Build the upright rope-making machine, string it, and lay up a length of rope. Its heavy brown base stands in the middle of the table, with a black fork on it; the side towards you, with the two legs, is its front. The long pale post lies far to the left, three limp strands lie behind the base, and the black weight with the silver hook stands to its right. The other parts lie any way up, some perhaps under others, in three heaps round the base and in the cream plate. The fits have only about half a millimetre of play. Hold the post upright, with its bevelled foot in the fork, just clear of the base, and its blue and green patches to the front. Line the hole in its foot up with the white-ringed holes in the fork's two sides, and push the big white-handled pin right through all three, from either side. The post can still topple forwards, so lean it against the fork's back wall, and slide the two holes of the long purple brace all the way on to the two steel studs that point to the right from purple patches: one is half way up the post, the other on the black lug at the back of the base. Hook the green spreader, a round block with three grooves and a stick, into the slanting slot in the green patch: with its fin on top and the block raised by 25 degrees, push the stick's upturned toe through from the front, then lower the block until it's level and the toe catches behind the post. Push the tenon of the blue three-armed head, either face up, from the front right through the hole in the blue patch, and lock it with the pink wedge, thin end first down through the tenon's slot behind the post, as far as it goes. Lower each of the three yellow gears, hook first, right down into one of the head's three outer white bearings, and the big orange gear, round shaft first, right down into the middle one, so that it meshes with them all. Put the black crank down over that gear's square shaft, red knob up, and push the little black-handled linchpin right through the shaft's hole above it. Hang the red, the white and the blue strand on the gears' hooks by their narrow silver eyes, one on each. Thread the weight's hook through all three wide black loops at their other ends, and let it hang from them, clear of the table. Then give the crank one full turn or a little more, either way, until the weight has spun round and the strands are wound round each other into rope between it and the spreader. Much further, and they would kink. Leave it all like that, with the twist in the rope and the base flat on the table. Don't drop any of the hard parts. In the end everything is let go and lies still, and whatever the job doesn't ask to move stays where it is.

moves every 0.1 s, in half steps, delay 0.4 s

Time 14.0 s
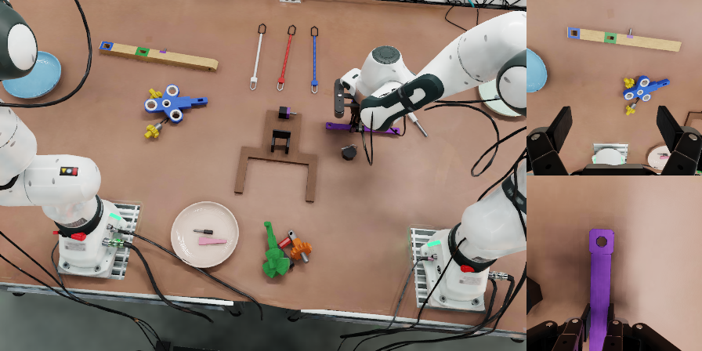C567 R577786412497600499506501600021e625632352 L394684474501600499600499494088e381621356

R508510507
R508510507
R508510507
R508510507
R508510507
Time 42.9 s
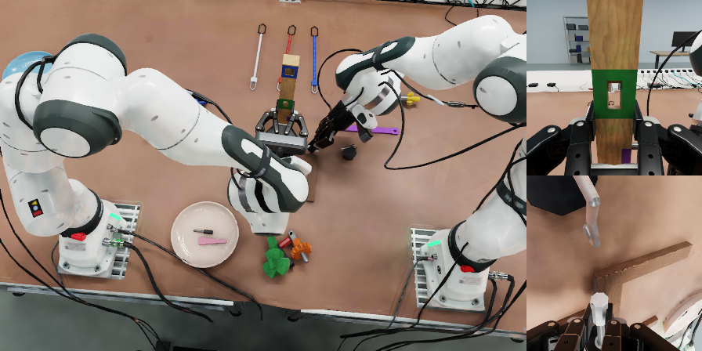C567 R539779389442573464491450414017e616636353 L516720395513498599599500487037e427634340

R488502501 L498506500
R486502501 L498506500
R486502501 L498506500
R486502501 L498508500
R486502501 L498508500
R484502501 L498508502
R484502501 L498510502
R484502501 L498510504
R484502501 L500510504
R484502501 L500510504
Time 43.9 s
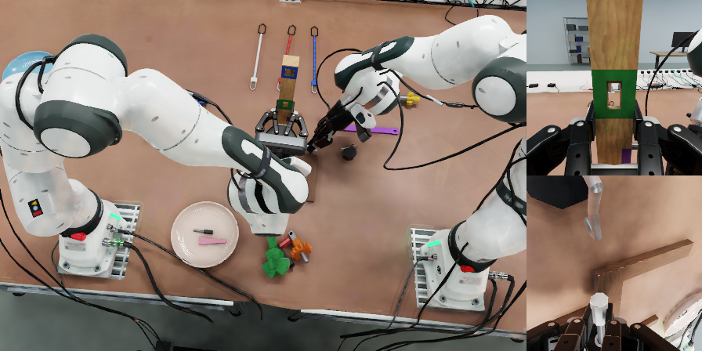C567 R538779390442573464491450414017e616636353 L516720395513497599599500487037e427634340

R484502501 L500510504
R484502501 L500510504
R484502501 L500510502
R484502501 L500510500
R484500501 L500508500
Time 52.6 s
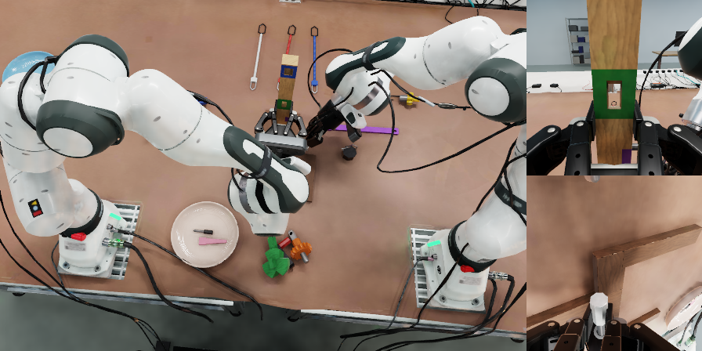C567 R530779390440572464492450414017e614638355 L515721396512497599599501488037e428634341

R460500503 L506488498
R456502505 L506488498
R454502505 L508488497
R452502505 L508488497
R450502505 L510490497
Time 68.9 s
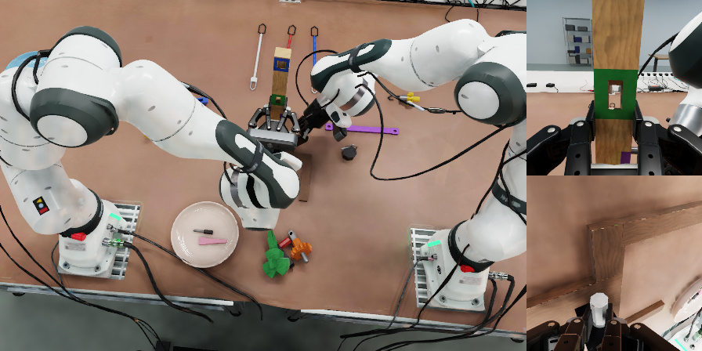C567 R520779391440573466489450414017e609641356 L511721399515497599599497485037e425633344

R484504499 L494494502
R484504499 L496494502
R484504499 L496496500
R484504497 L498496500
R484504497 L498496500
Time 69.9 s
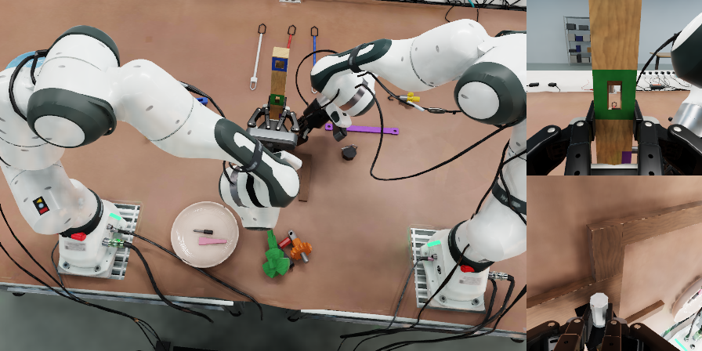C567 R520779392440573466488450414017e609641356 L511721399513497599599498487037e424633344

R500502500500500500515 L500496500
R502502498500500500505
hold
L502496500
L502496500
L502496500
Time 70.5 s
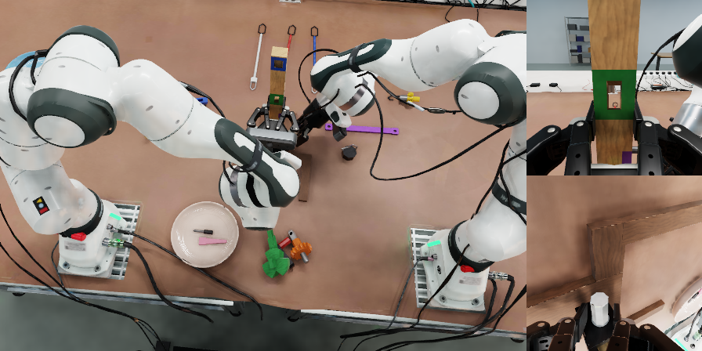C567 R520779392440573466488450414032e610640356 L510721399513497599599498487037e424633344

L502496500
L502496500
L502496500
R514486505 L502496500
R527470512 L502496500
R552450525502498498500 L502496500
R576432531 L504496500
R604438525507494488513 L504498500
R625456514511490477513 L504498500
R636474499514486471512 L504498500
R638486489516484467500 L504498500
R638492489520484463500 L504498500
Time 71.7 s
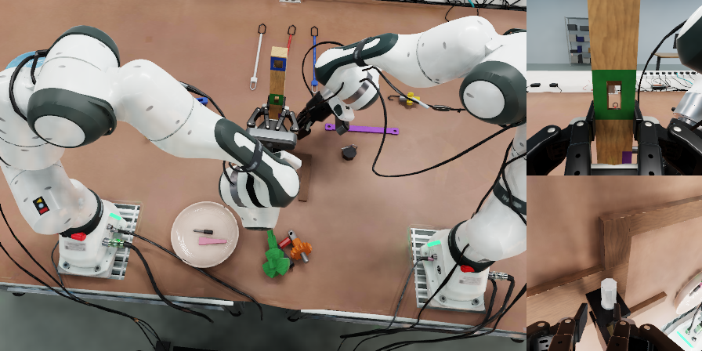C567 R523772399439573469487452413033e612638353 L510721399513497599599498487037e424633344

R626494492520486465500 L504498500
R624494492522486463500 L504498500
R626494494522486463500 L504498502
R616496493520488465500 L504498502
R618496494520488465500 L504498502
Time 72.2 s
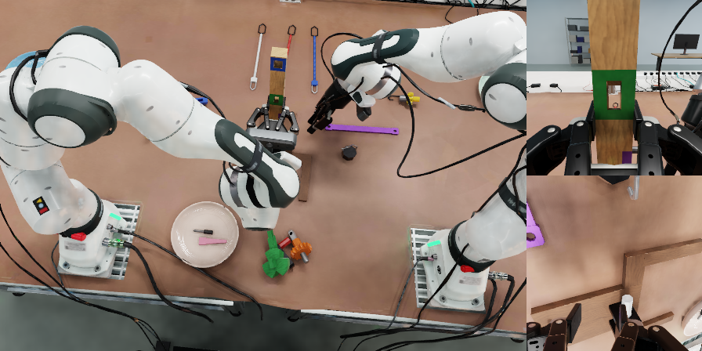C567 R540769403452584474486463408045e617632347 L510721399513497599599499487037e425633344

R622498498522488465500 L504498502
R614498497520488467500 L504498502
R616500497520488469500 L504498502
R612500495518488469500 L504498502
R606502495516490471500 L504498502
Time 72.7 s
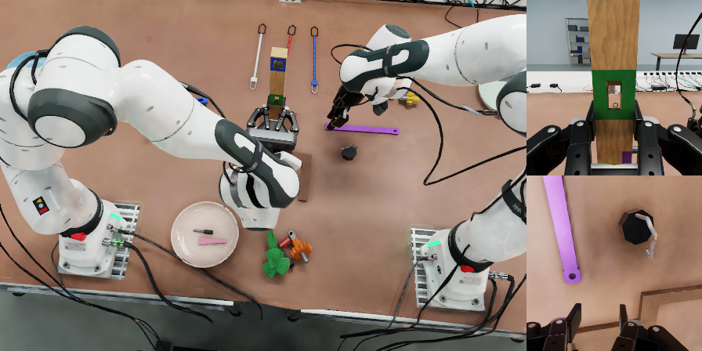C567 R557768407473595485486480403045e620627340 L510721399513497599599499487037e425633344

R596502492512490475500 L504498502
R573500485509492481500 L504498502
R565500486507494484500 L504498500
R561500486505494486500 L504498500
R559500486505494486500 L504498500
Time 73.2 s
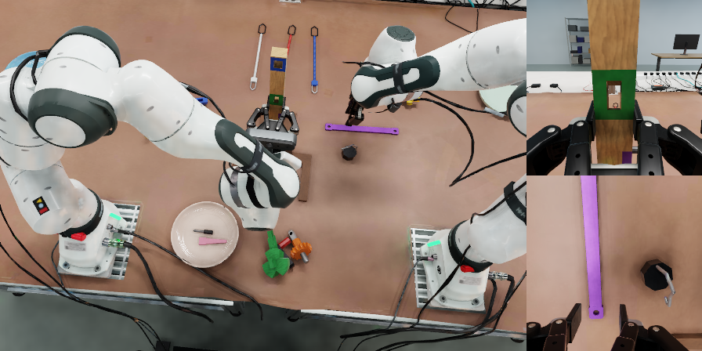C567 R571769411487599494489493401045e622625337 L510721399513497599599499487037e425633344

R559502486505494488500 L504498500
R557502484503496488500
R555502482503496488500
R555500482503496488500
R553500483503494488500
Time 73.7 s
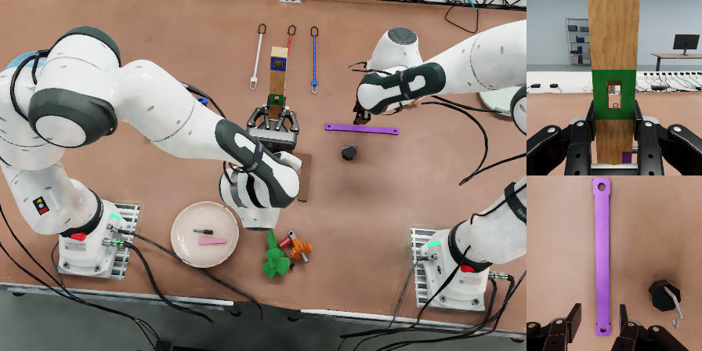C567 R577769413494600499491498400045e623624336 L510721399513497599599499487037e425633344

R547498481503494490500
R541498479501496492500
R537498478501496492500
R535498476499496492500
R535498476499496492500
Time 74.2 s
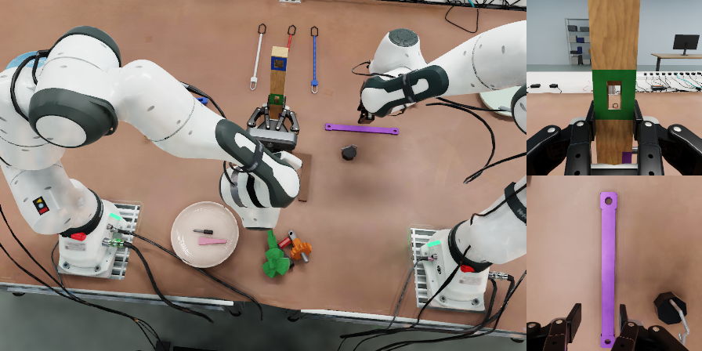C567 R581770414497600501492501400045e624624336 L510721399513497599599498487037e425633344

R537498478500496494500
R533496478
R523494484
R509494491
R502496496
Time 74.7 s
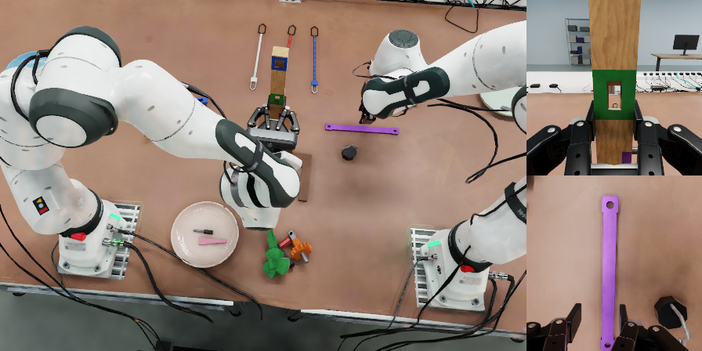C567 R582770413499600501493501400045e624624336 L511721399513497599599498487037e425633344

R498500500
R498504502
R498504504
R498504504
R498504504
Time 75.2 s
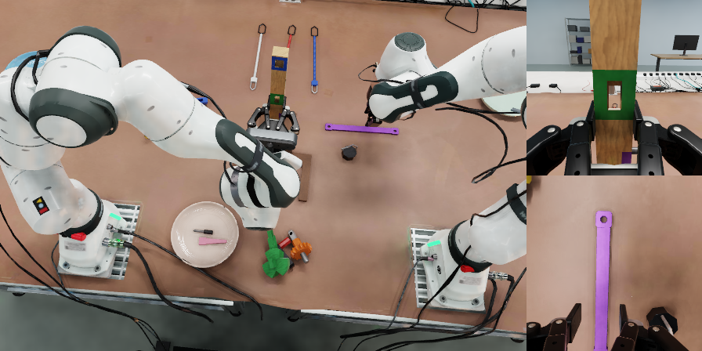C567 R585769411500600502494502400045e626623333 L511721399513496599599498487037e425633344

R498504504
R498504504
R498504504
R498504504
R498504506
R498504504
R498504504
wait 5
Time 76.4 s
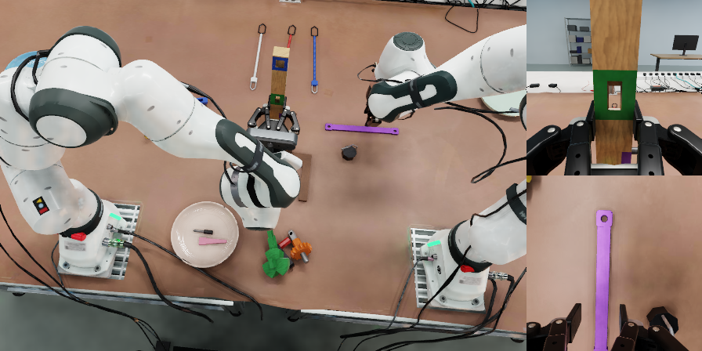C567 R585769411500600501494501400045e626623334 L511721399513497599599498487037e425633344

R500504500
R500510500
R500516502
R500520504
R500524506498502500500
R499524508
R499524510
R497524510
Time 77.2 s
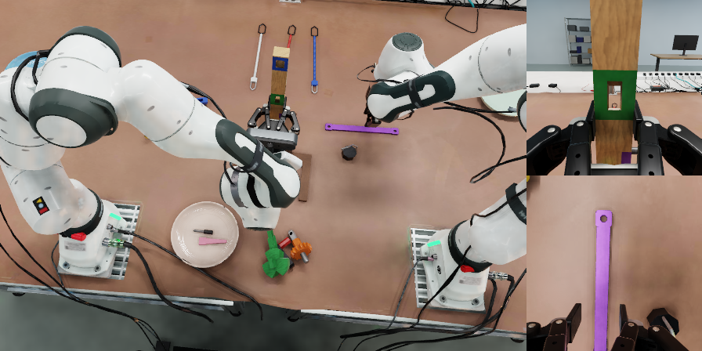C567 R586771411501600500494500400045e625624335 L511721399513497599599498487037e425633344

R497524508
R497524508
R496524506
R496522506
R494522506
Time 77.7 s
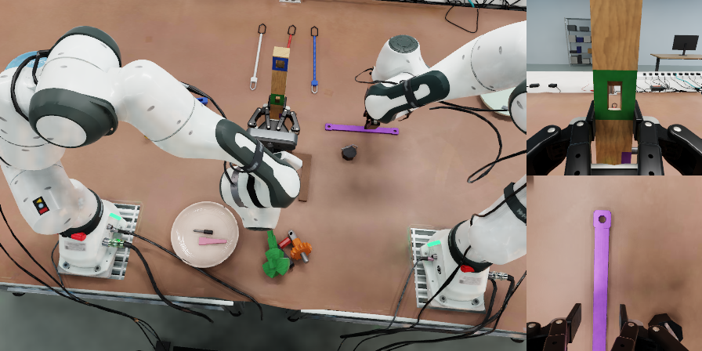C567 R586775411502600499494499400045e623625338 L511721399513497599599498487037e425633344

R494522506
R494522506500500504500
R494522506
R494522506
R492524507
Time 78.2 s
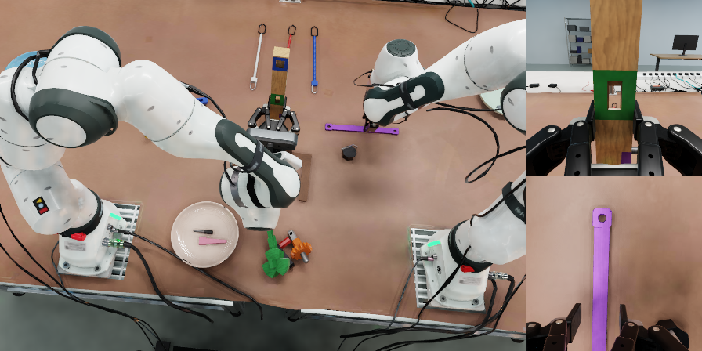C567 R586778412502600499494499400045e622627340 L511721399513497599599498487037e425633344

R492524505500500506500
R492524505500500506500
R492524503500500506500
R490522503502500506500
R488522503502500506500
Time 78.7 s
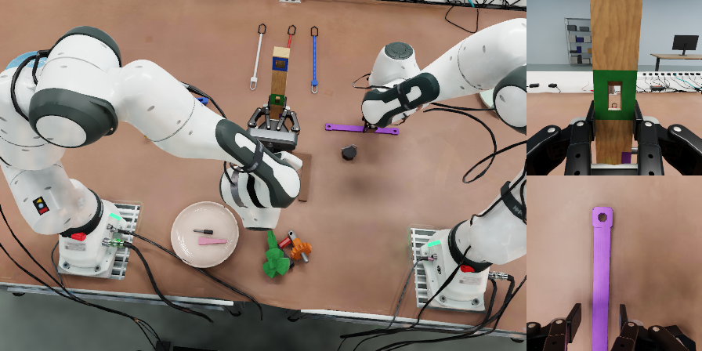C567 R587782412503600498493499400045e620628343 L511721399513497599599498487037e425633344

R488522501502500506500
R488520501500500506500
R488516501500500506500
R488514501500500506500
R488514503502500506500
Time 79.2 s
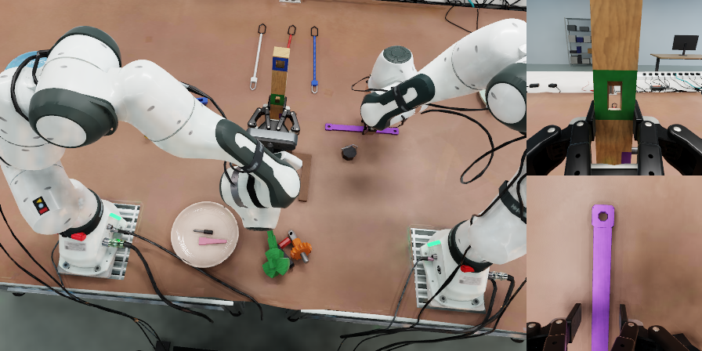C567 R587785412503600499494499400045e619630345 L511721399513497599599498487037e425633344

R490514503502500506500
R490510501502500506500
R490508501500500506500
R490506501500500506500
R490506501500500506500
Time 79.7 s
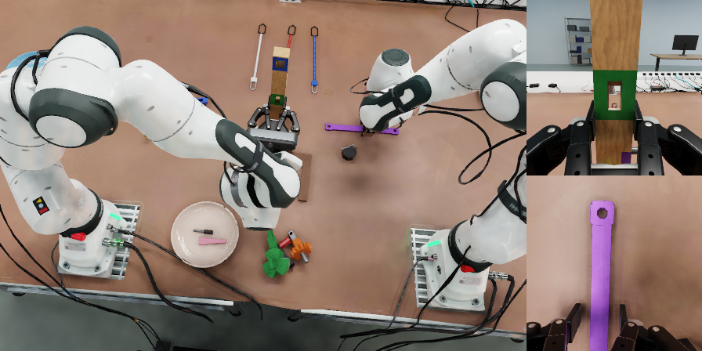C567 R587788412503600499494499400045e618631347 L511721399513497599599498487037e425633344

R490506499500502506500
R492506499500502506500
R494506498
R494506498
R496506498
R496506496500500502460
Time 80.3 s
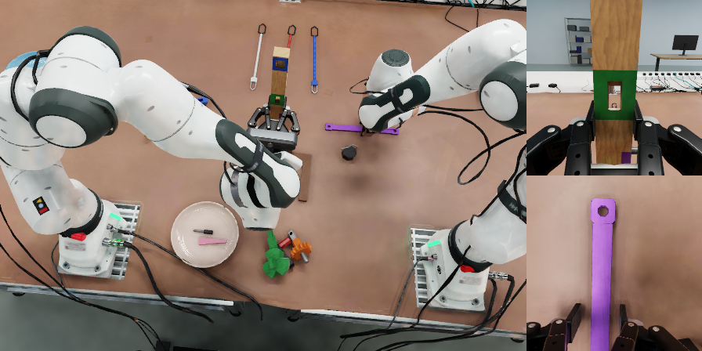C567 R586788413502600499493499400045e617631348 L511721399513497599599498487037e425633344

R498506496500500502460
R498506494500500502460
R499510488498498500475
R501510486498498500480
R501510486498498500480
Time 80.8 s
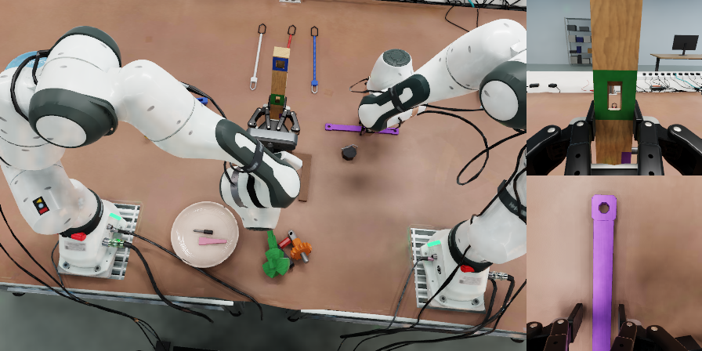C567 R586788414500600500493500400026e618632348 L511721399513497599599498487037e425633344

R501510486498500500480
R501510486
R501510486
R501510486
R501510486
R501496486
R501482486
R501462486
R501442486
R501426488
R501414490
R501424490
R503442490
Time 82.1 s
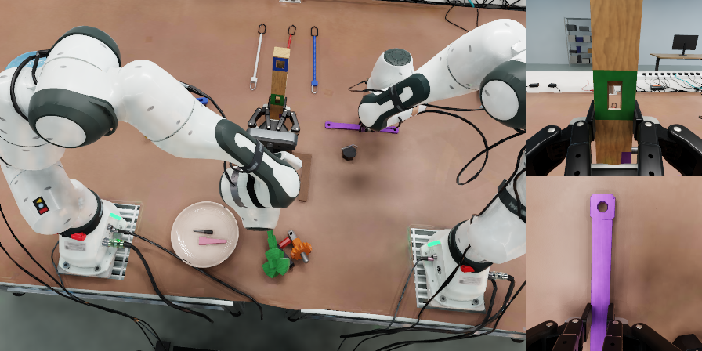C567 R585787414500600499493499400020e618631347 L511721399513497599599498486037e425633344

R507460488
R509474485
R509478485
R507478488
R507476490
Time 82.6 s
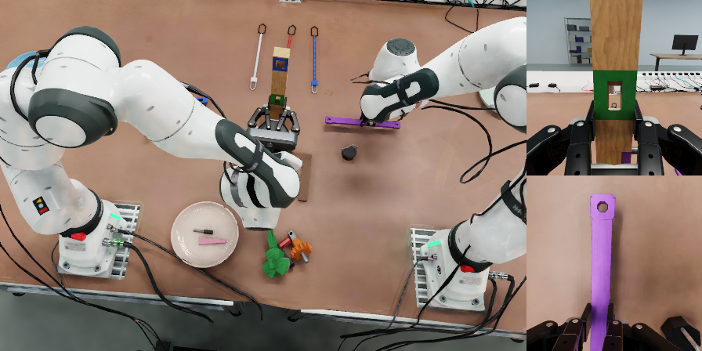C567 R584779414499600499493499400020e621628343 L511721399513497599599498486037e425633344

R506478494
R506486496
R504494500
R504502502
R502506504
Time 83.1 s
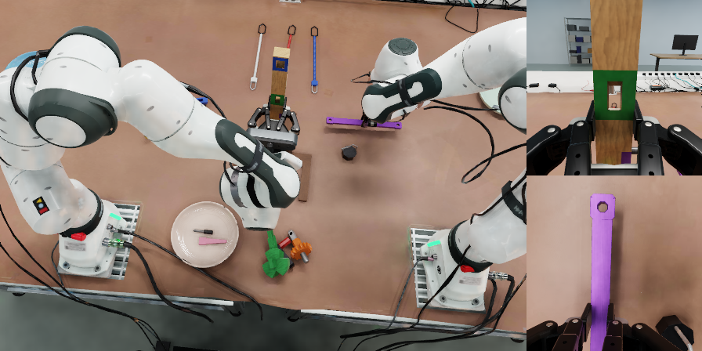C567 R585777413499600499493499400020e622627341 L511721399513497599599498486037e425633344

R500506504
R500506504
R498506504
R498506504
R498506504
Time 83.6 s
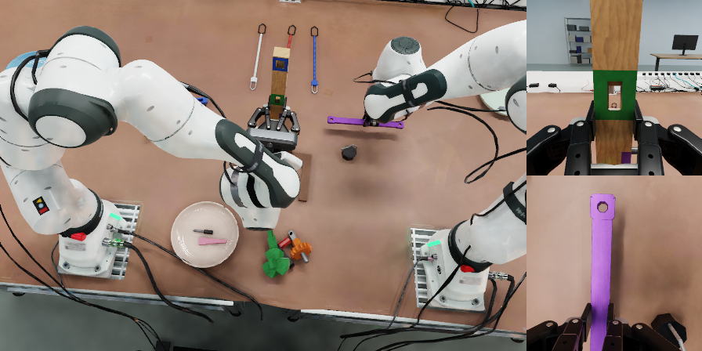C567 R586776412500600499493499400020e623625339 L511721399513497599599498486037e425633344

R498506504
R498506504
R498504506
R496502506
R497502508
R496500506
R498500504
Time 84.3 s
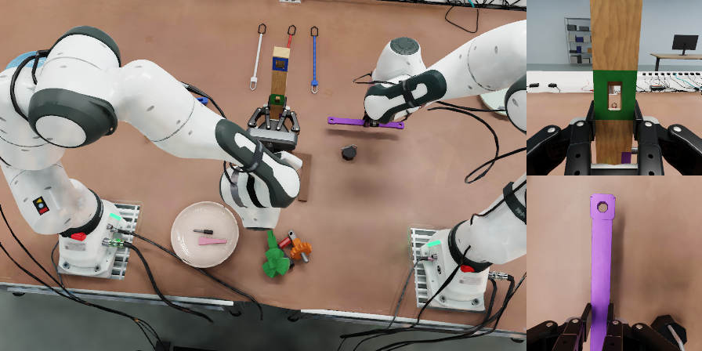C567 R586776412500600499493499400020e623626339 L511721399513497599599498487037e425633344

hold
hold
hold
R500520500
R500536500
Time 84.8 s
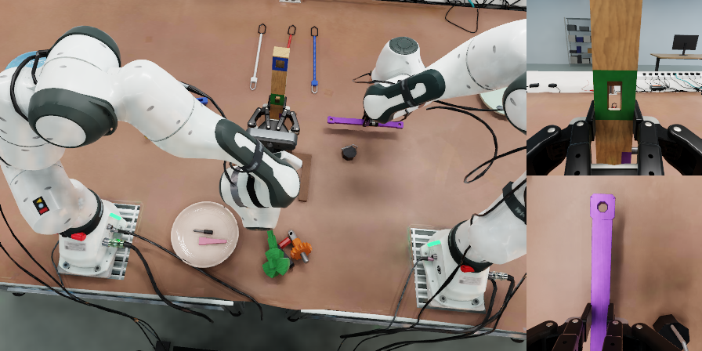C567 R585776412500600499493499400020e622626340 L511721399513497599599498487037e425633344

R500540500
R500544498
R498540498
R496532500
R496524500
R494520500
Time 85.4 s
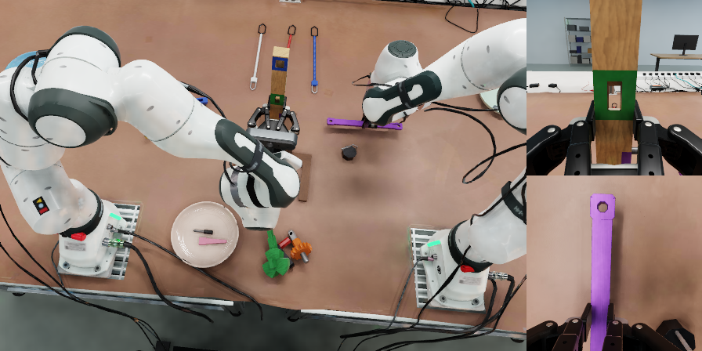C567 R586781412501600499493499400020e621628342 L511721399513497599599498487037e425633344

R494518500
R494516498
R494510498498500502514
R494506498498500502509
R494502498498500502509
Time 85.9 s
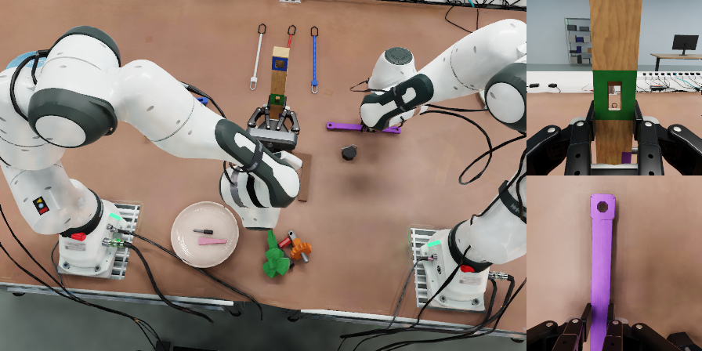C567 R586786413501600500493500400020e618630346 L511721399513497599599498487037e425633344

R494500496
R496502494
R495502492
R497502492
R498502494
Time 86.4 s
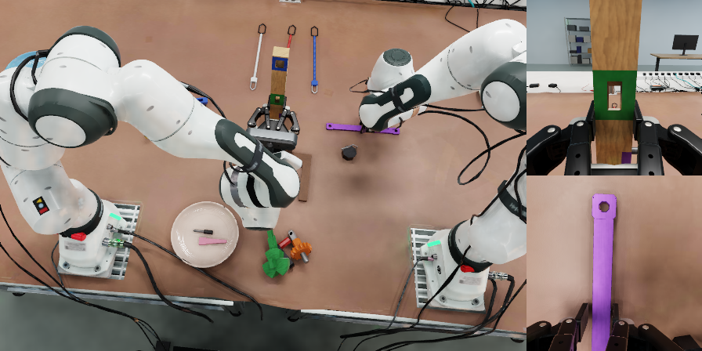C567 R586787413501600500493500400029e618631347 L511721399513497599599498487037e425633344

R500500496
hold
hold
R502502500
R502504498
R500508498
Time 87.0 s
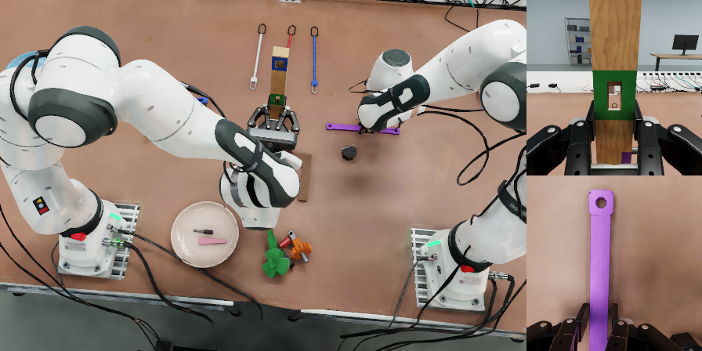C567 R585787413501600499493499400029e618631347 L511721399513497599599498487037e425633344

R500510498
R500508498
R500508498
R500508498
R500508498
R500508498
R500508498
R500508498
R500508498
R500504500
R500500500
R500500500500498500471
R500500500500498500471
R500500500500498500474
R500502498500500500480
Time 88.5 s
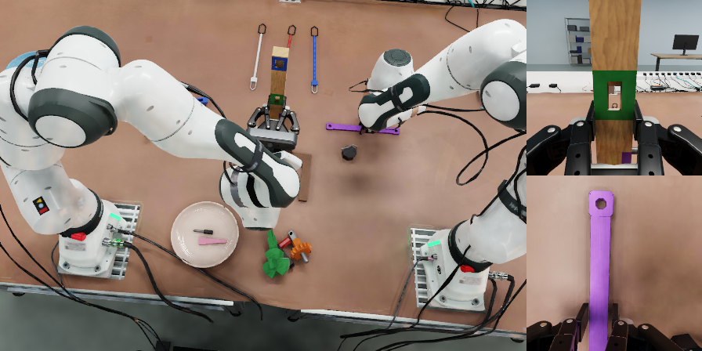C567 R586788413500600499493499400029e618631347 L511721399513497599599498487037e425633344

R500502498500500500480
R500502498500500500480
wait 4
R500488498
R500474498
R500454498
R500434498
R500420500
R500412502
R502428500
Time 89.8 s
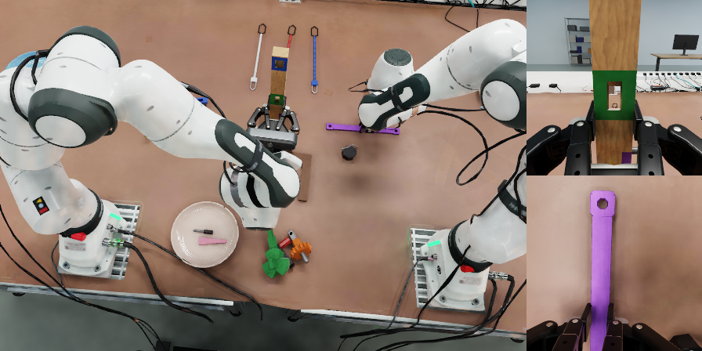C567 R586787413500600498493498400020e618631346 L511721399513497599599498487037e425633344

R506448500
R508468497
R510478495
R510482495
R510482497
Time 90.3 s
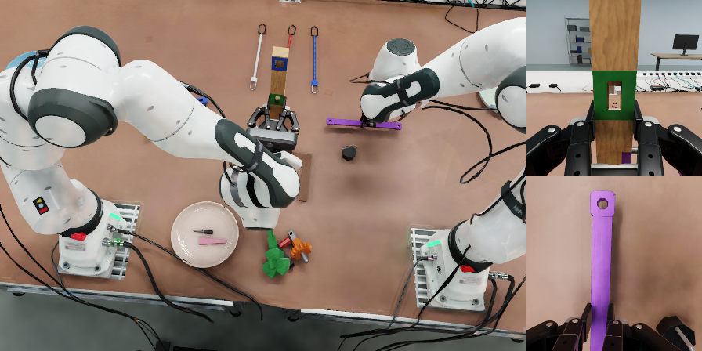C567 R584778413499600498493498400020e621627342 L511721399513497599599498487037e425633344

R508482497
R508482499
R506488500
R504494500
hold
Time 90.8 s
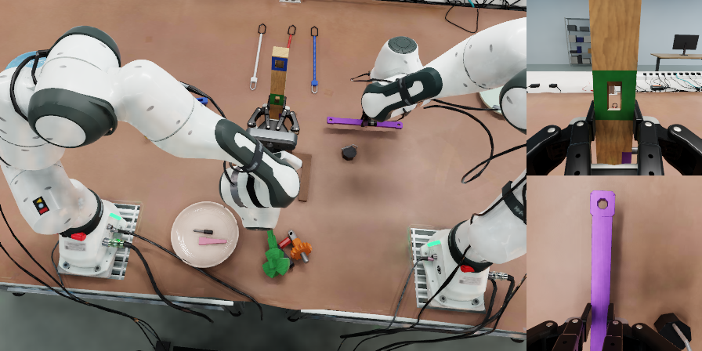C567 R585777413499600498493498400020e622627341 L511721399513497599599498487037e425633344

R500504500
R498506502
R498504502
R498504504
R500504504
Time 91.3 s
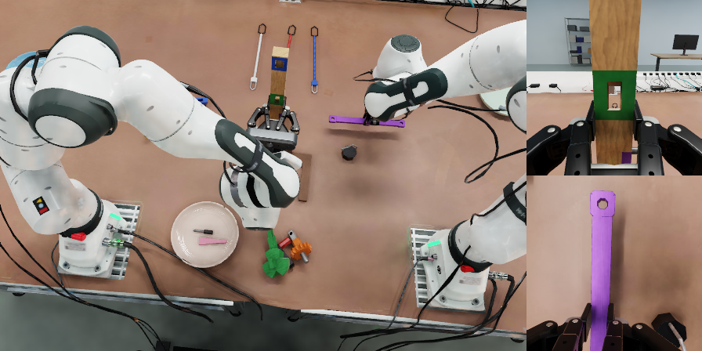C567 R586775412500600499493499400020e623625338 L511721399513497599599498487037e425633344

R500504504
R498504504
R498504504
R498504504
R498504504
R498504504
R498504504
R498502504
R498502504
R498500504
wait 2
